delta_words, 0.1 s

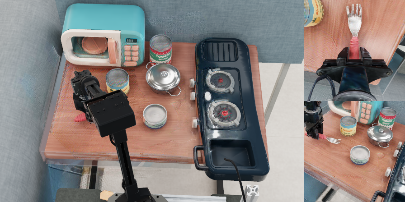R -162 1065 670, 1 100 0, 19 -1 -98, 23. Camera 1102, 0 83 56, 100 0 0

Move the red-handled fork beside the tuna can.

R up 4 away 2 tipaway 1 close 23
